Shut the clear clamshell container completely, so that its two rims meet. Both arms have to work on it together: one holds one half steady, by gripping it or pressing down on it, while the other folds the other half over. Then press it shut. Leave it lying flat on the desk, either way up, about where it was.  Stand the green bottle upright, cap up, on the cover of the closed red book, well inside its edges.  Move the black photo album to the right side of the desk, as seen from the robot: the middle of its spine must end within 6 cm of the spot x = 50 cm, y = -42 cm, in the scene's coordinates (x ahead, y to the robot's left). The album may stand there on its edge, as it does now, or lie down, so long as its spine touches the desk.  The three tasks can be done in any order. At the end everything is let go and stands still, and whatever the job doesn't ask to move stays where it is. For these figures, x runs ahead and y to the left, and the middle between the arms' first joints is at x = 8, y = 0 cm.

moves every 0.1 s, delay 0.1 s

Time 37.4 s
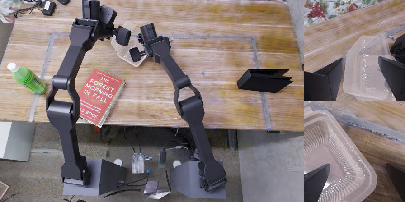C569 R493715401482580557593494537085 L464677400537566566588499452051

R515469490
R524474486499500500500
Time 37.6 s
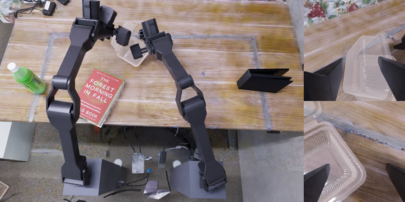C569 R495707400482579558593495537085 L464678400537566566588499452051

R540484492
R552488500
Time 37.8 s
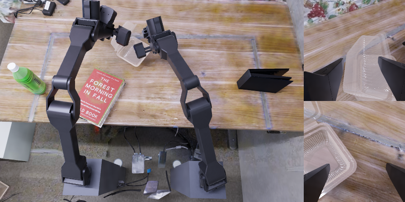C569 R501702397481580557593495537085 L464678400537566566588499452051

R560493506500500499500 L510504495
R561495509 L519507490
